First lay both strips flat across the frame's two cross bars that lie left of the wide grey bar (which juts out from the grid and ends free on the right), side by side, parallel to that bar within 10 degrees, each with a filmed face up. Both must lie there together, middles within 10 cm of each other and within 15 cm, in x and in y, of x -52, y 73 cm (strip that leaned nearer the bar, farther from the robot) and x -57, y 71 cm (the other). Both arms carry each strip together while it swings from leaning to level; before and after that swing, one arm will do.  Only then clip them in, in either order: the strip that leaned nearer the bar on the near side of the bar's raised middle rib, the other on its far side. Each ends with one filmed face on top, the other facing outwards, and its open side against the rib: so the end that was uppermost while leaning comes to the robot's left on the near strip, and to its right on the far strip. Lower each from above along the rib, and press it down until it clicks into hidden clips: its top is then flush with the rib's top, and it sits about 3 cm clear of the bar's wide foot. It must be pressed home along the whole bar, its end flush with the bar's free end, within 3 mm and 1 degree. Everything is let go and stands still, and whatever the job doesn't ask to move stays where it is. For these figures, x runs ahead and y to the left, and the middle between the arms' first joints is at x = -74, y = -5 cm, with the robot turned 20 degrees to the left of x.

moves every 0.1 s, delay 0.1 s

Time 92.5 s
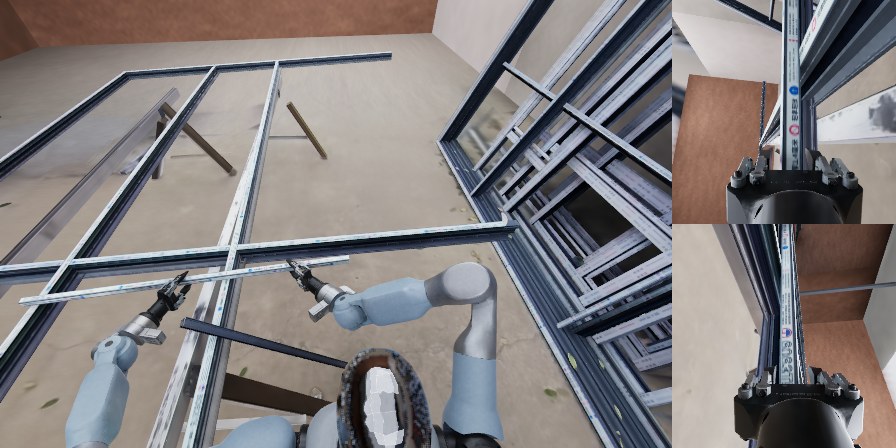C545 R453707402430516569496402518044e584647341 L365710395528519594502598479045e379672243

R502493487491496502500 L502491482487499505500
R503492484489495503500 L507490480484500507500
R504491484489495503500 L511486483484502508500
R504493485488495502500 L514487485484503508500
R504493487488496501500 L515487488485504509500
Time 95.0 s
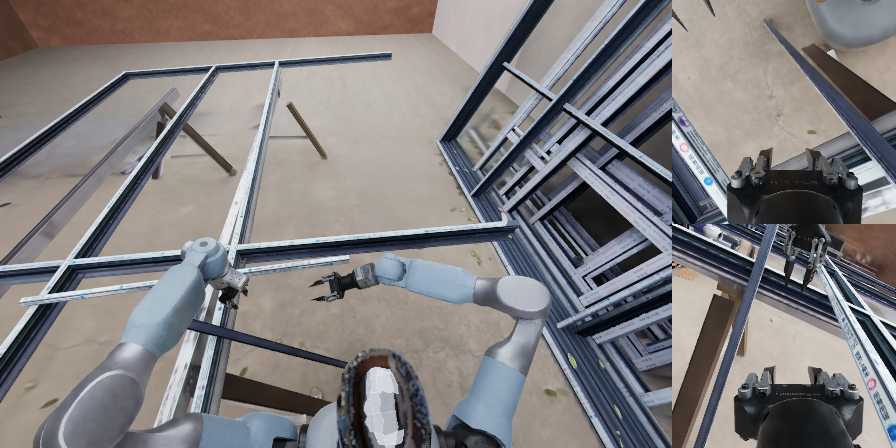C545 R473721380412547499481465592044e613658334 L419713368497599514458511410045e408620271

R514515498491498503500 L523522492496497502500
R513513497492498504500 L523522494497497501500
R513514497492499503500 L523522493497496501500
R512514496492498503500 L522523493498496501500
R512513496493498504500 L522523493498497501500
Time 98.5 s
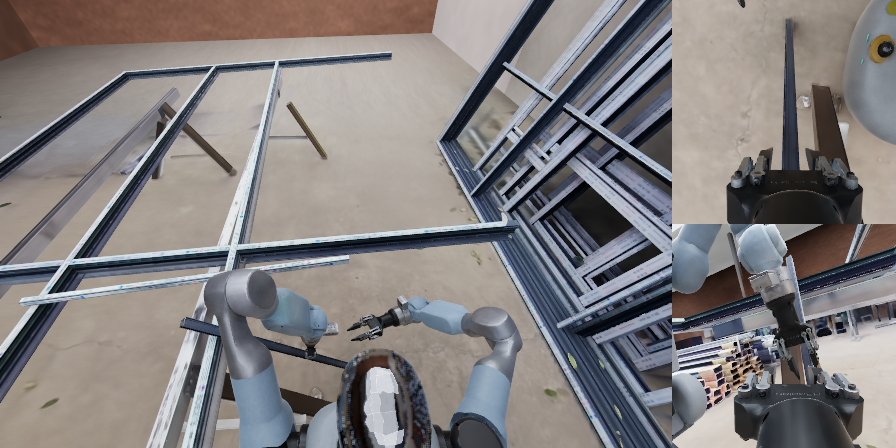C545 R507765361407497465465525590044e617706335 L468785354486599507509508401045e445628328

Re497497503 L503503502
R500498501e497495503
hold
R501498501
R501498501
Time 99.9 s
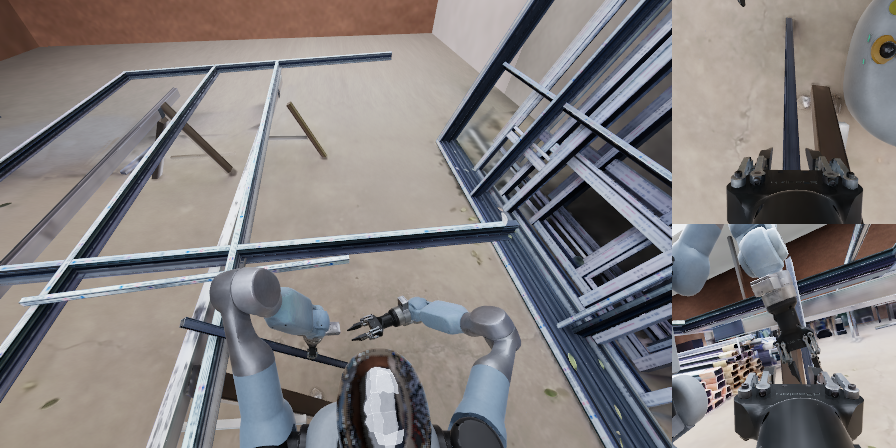C545 R507765361407496465465525590044e617706336 L468788355486599507509508401045e447632333

L497523500
L496525499
L496524500
L497522500e493520513
L497521501e492520512
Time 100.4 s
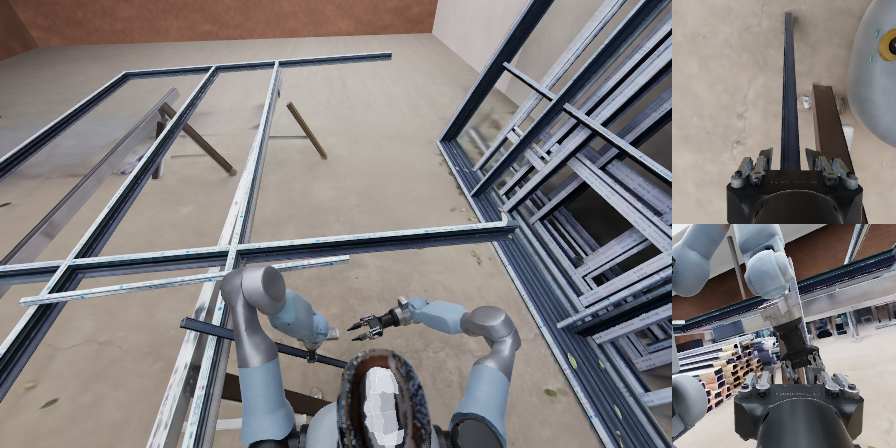C545 R507765361407496465465525590044e617706336 L467799355486599507509508401045e447639338

L499512500500500499460
L500504500500500499460
L499500501500500499466
L499500501500500499480
L499500501500500500480
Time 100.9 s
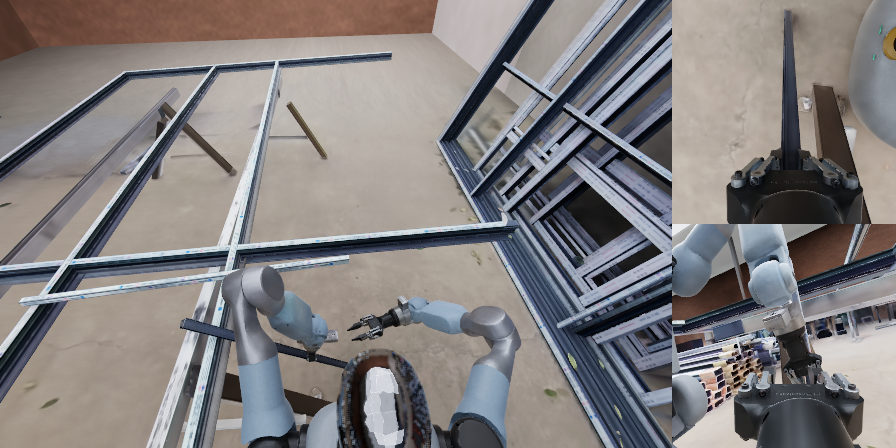C545 R507765361407496465465525590044e617706336 L467802355487599507509508401021e445642340

L499500500500500500480
L497487501501502500490
L495474503502503500490
L494457504504506501490
L491447503505508501490
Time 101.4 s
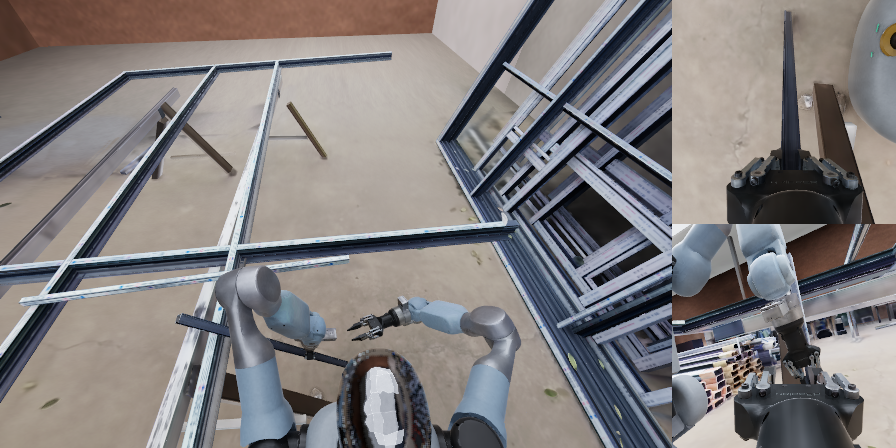C545 R507765361407496465465525590044e617706336 L464790356487599511502511401021e443632330

L489442502506509501490
L489443502507509501490
L489443501507509501490
L488443501506509501490
L488443502507510501490
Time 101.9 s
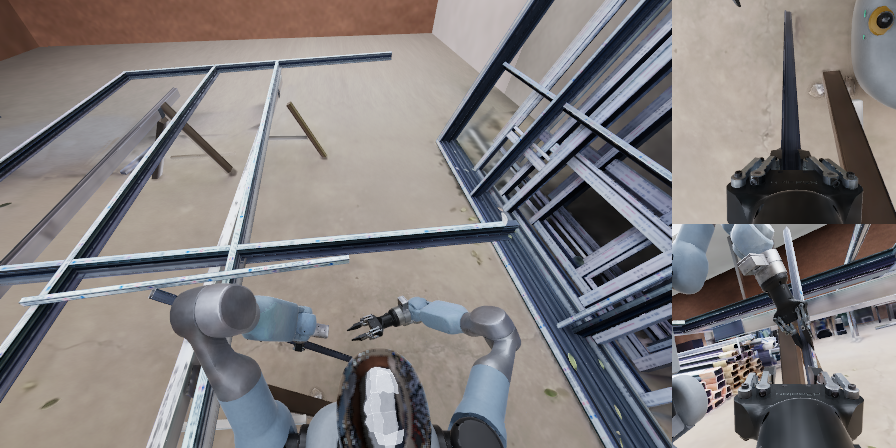C545 R507765361407496465465525590044e617706336 L458761357488597523484521404021e437614301

L488442503508510501490
L488443501507510501490
L487443502508510500490e477496424
L487442503508511500490e473505425
L488442503508511500490
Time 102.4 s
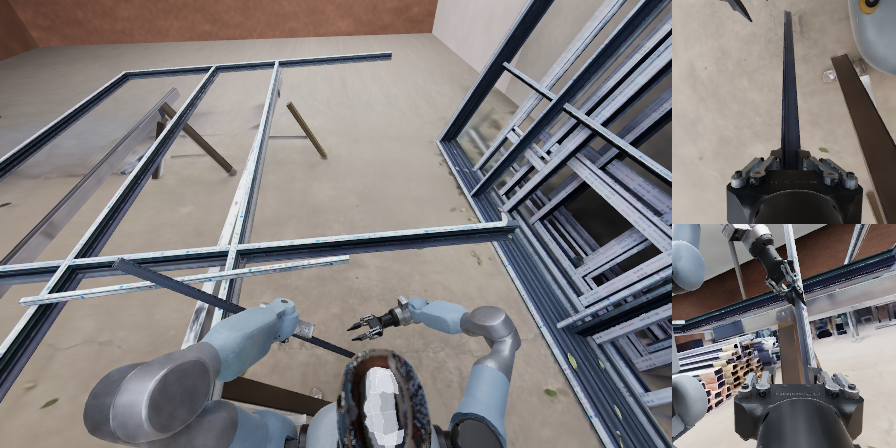C545 R507765361407496465465525590044e617706336 L451733357493593535464531412021e429609266

L487442505509511501490
L486441506510512501490
L486440506510513500490e475528446
L485440506510513500490e472532454
L485442507510515499490
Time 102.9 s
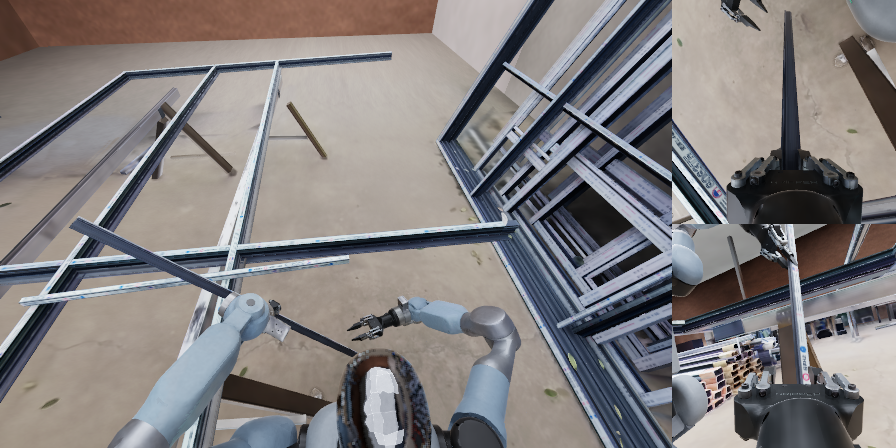C545 R507765361407496465465525590044e617706336 L445708358501588547445540426021e418619241

L485444507510516499490
L484447507510516499490
L483449506510516500490
L485457505509512499490
L488463504507509499490e470531501
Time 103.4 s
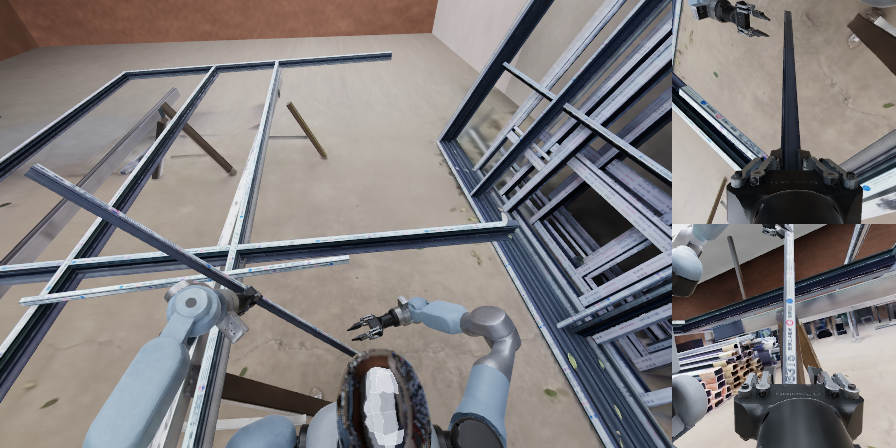C545 R507765361407496465465525590044e617706336 L437683360517580557427549453021e405634230

L493479502504505500490e477522504
L500488503503502499490
L501495501
L501496501
L502496501
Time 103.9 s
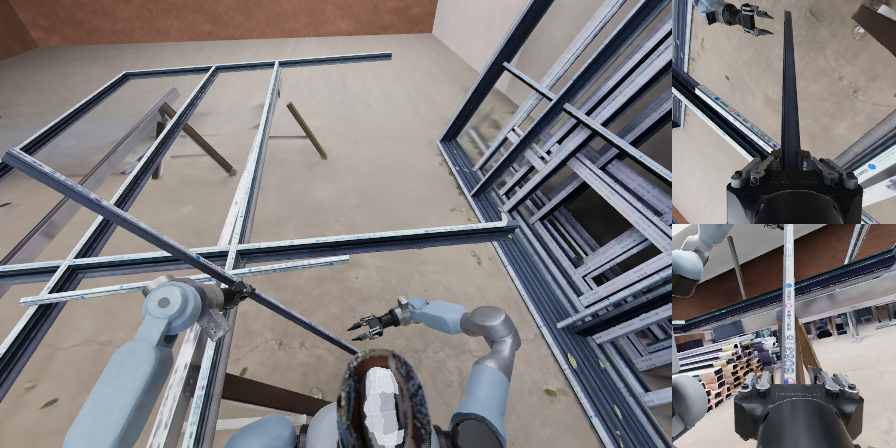C545 R507765361407496465465525590044e617706336 L435680360519579558426550456021e400639231

L502496500
L501498500
hold
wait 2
R495500498
R491500496
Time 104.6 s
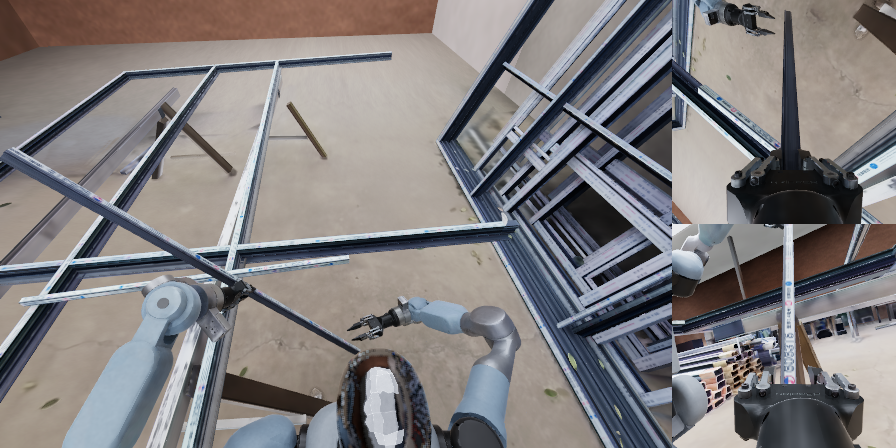C545 R507765361406496465465525590044e616705336 L436679360519578559426551457021e399640231

R484500492 Le489510505
R480500491 Le485514507
R479500490 L501498501
R481500490
R482501491
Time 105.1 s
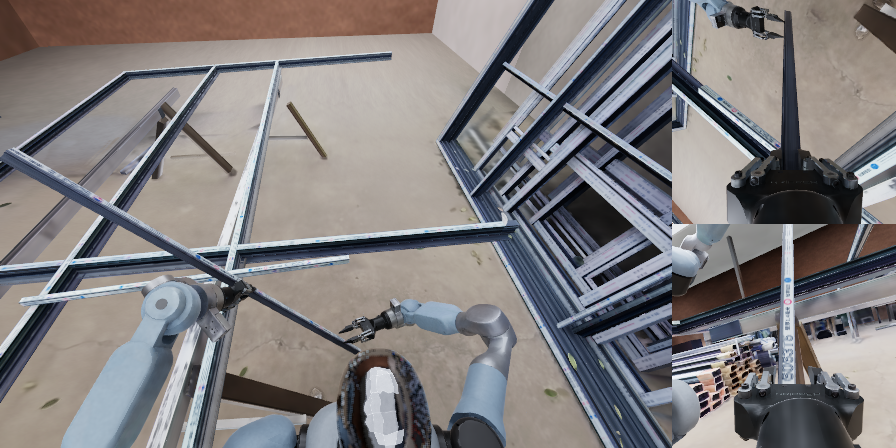C545 R496765358406496465465525590044e613705338 L436679360520578559425551457021e396643233

R483500491 Le485515509
R490500494499500499460 Le485515509
R498501497499500499460 L502499501
R501502499500500499467
R501503500500500499480
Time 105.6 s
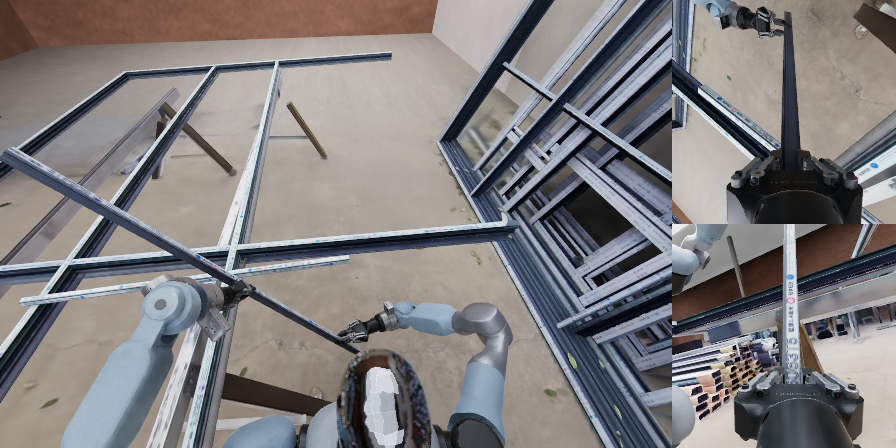C545 R492764356406496465465525590021e612705339 L436679360519578559425551457021e394645234

R501503500500500499479
R501503499500500499479
R502499502500500497490 L494501502502499499490
R502495505500500495490 L488501504503498497490
R502488508500499493490 L479502506505496495490
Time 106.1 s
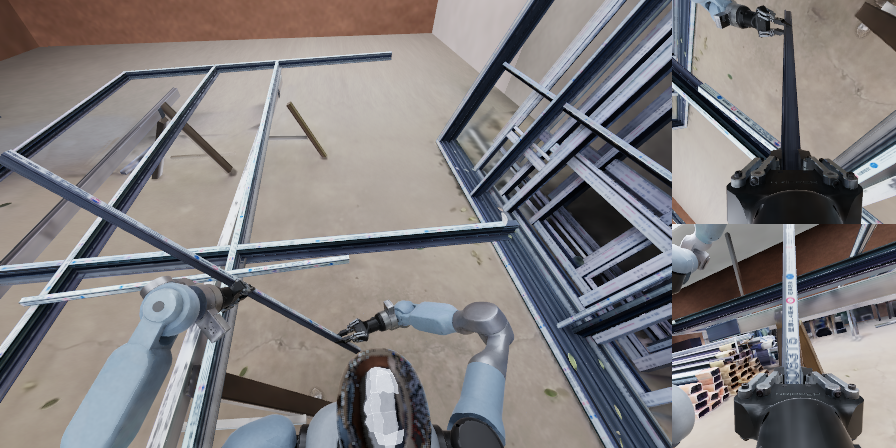C545 R493763357406499465466526590021e612701339 L434679361520577561427553457021e392649233

R502483510499499491490 L472503508506494494490e483537497
R502478510499498490490 L471503507506493493490e485537495
R502477510500498490490e499464502 L471503506505493493490
R500474510500498490490 L470503505505492493490
R499473509499498490490 L469504505505491492490
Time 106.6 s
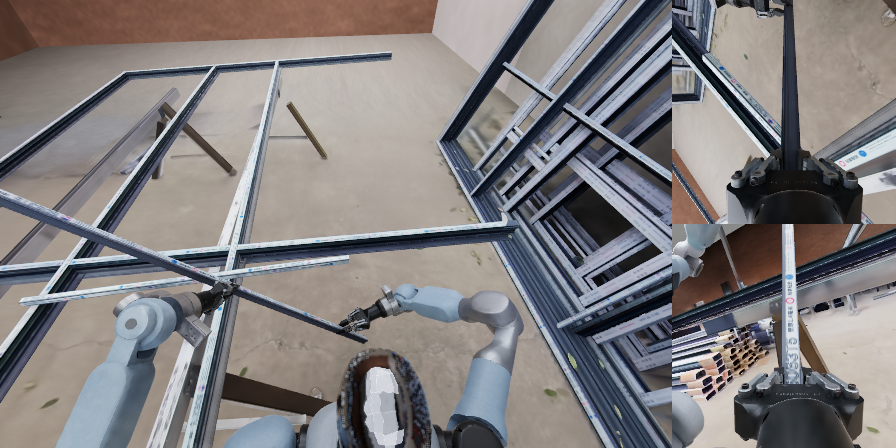C545 R494752363409518462469534589021e613684340 L418682365521567571441567455021e388663228

R497472509500499491490 L469505503506491492490
R497472509501499491490 L469506503506491493490
R496472509502499490490 L471508503506492493490e504517485
R495472509502500490490 L471509503506492493490e505517486
R493472510503500490490 L472510503507492492490
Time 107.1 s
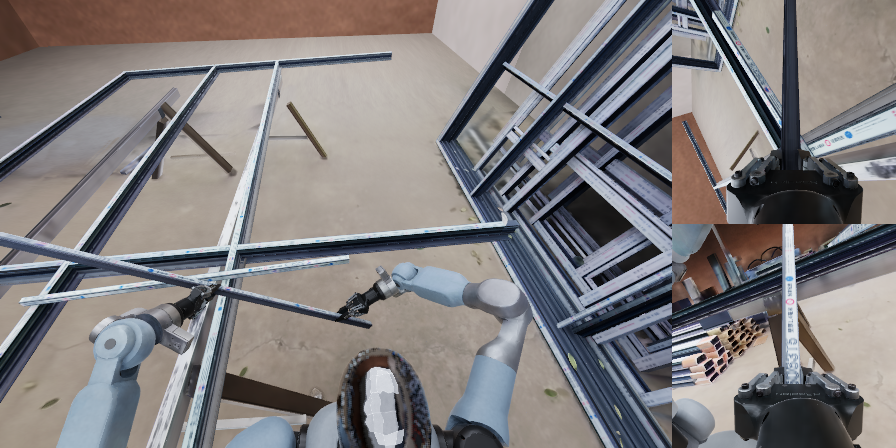C545 R493739368414533461474537589021e610669339 L405684367519557580456578455021e390670221

R491471511504500490490 L472511503508492492490
R490471512505500490490 L472512503508492492490
R488471512505500491490 L473512503508492493490
R486472512506500491490 L474513503508492493490
R486472512507500491490 L474514503508492492490
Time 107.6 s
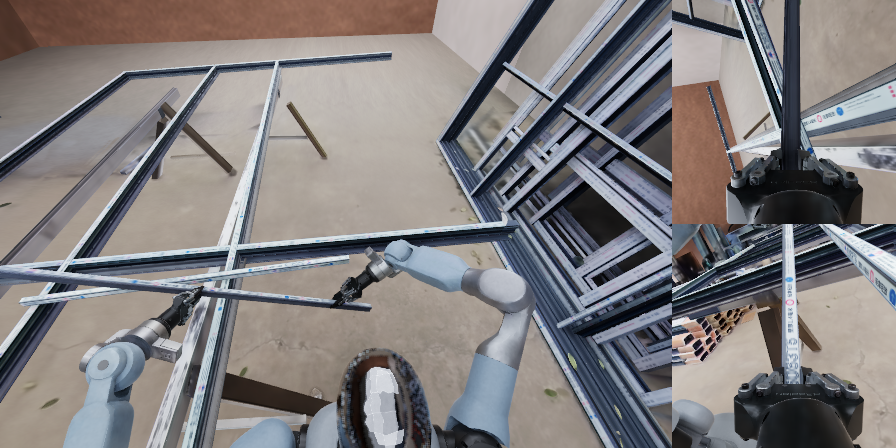C545 R489726374422552465481533592021e603654337 L390690369513542590472589463021e393676214

R484472512508500492490 L475515504509492492490
R482473512508500492490 L475515504509492492490
R481475512508500492490 L476517504509492492490
R480475512509500493490 L477517504509492493490
R479478512509499493490 L478519504509492493490
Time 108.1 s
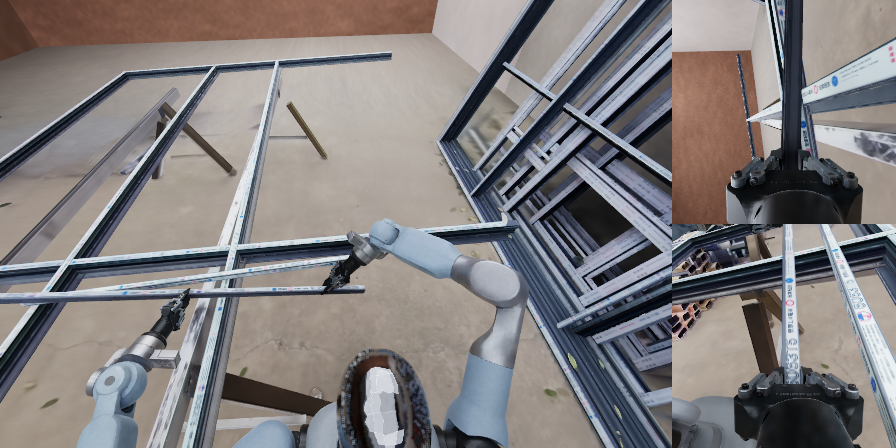C545 R481715381431568474485522596021e592642336 L376696372503524597489597477021e395682211

R479480511509499494490 L480519503508493493490
R486486506505500497490e488496500 L489513502505496495490e499500501
R488491505504500498490e492500502 L492512503504497497490e498498503
R488495505503500498490 L493513503503497497490
R488495504503499498490 L493514502502498497490
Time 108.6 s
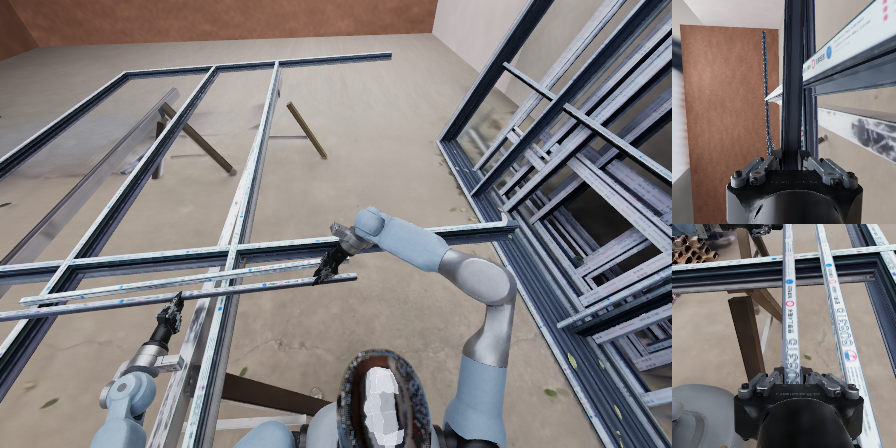C545 R473709385438576481486513598021e584637335 L368703373495513599499599487021e395684211

R490494504503499499490 L495509503503499497490
R492495502502500499490 L497508503502499498490
R493497501 L499507502
R494499501502500500490 L499507502501499499490
R494500501 L500508502
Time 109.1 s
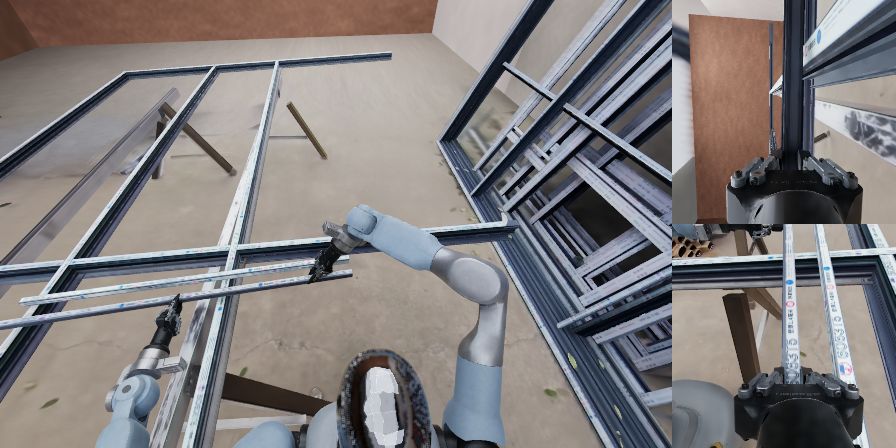C545 R471709386440578483485510598021e580636335 L365706374492510599502600491021e394685212

R494500501 L500508501501500499490
R494500501501500500490 L500506501
R495499501 L501504502500500499526
R497498501e502505503 L503502502500500499526
R498498500e503505503 L504502501500501500522
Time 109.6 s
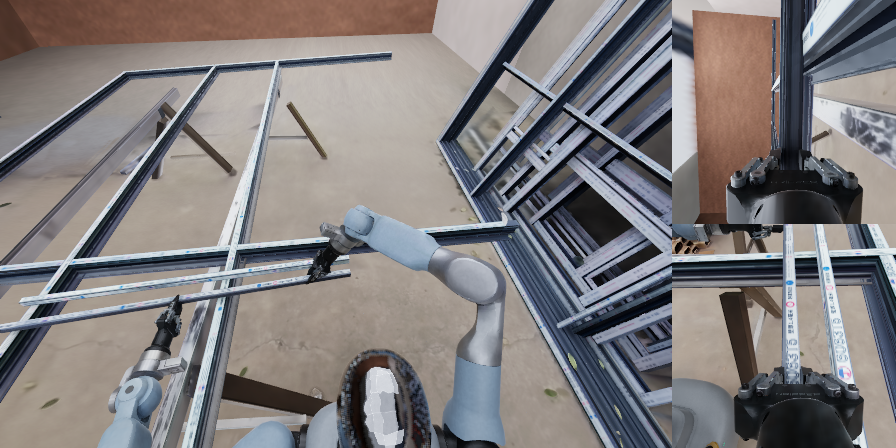C545 R470709387441579484485508599021e579636336 L364708374491508599503600492039e393686213

R498499499 L505503501499501500507
R498499500 L504504501
L503503501
L503502501
L502502500
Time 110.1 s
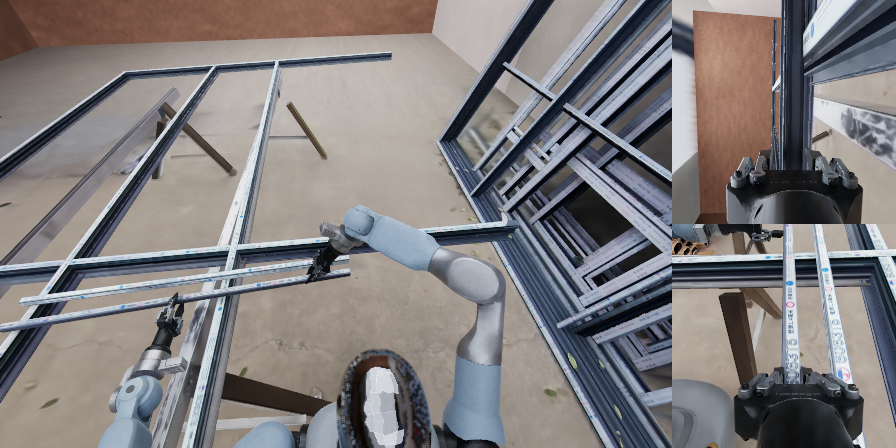C545 R470709387440579484485509599021e579637336 L365708374492509599503600492045e394686213

L502502500
hold
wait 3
L500500494496499501500
L500500489492497502500
L500494485489494505500
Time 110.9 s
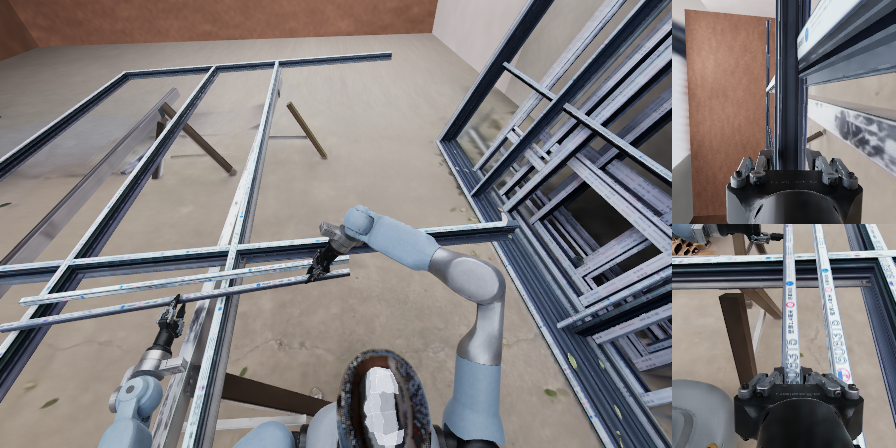C545 R469709387440578484485509599021e579636335 L364709371488518598501598482045e395683211

L503493484485494507500
R501500500508500496490 L506489487484494508500
R501501501516499492490 L505488491485494509500
R501500500519499495490 L506488495487495508500
R500499499519499500490 L504489497489495506500e498479508
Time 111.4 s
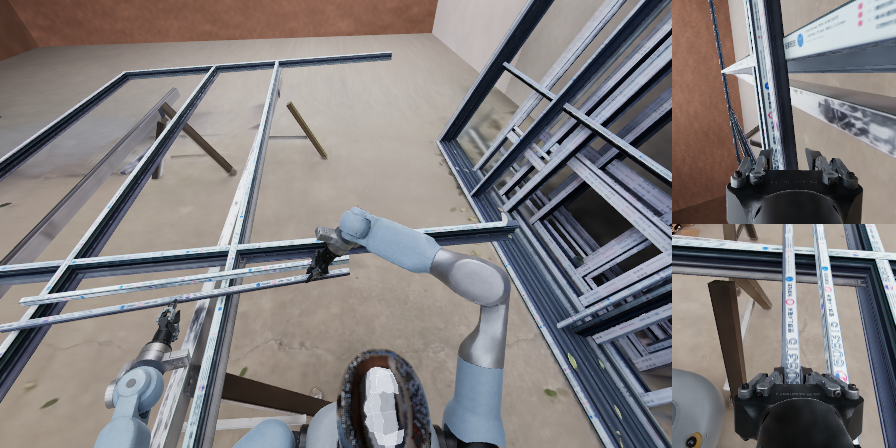C545 R469709388445583499486491599021e581632332 L365707365475540588493590457045e398675210

R502499498519499502490 L505491500492497505500e497482509
R501499497519499502490 L504493500493498504500
R500499496519498502490 L502494500493498503500
R500499496519498503490e519497490 L501493500494497504500
R500499496518498503490e518499492 L501493500494497504500
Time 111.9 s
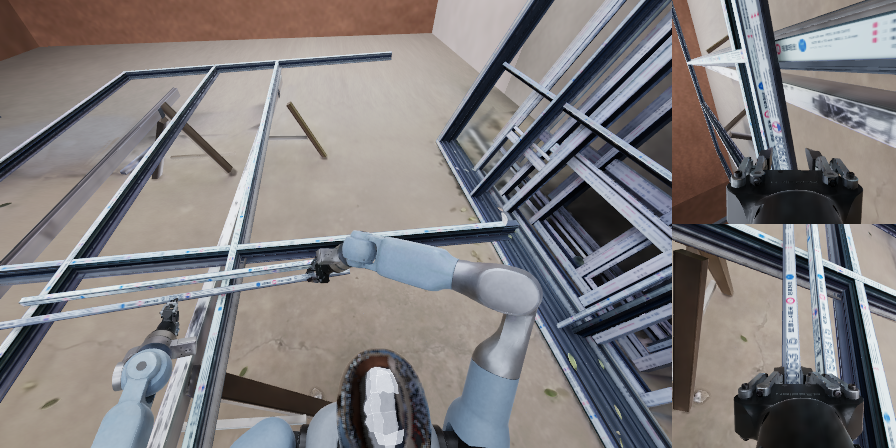C545 R470708390441575531487453587021e590627324 L367704364466551579490582443045e395668215

R499500495518498503490 L502493501493498504500
R498498495519498503490 L501493501494498504500
R499499495518499503490 L499492501494497503500
R499500496518499503490 L499493501493496503500
R500500496519498503490 L499492502494497504500
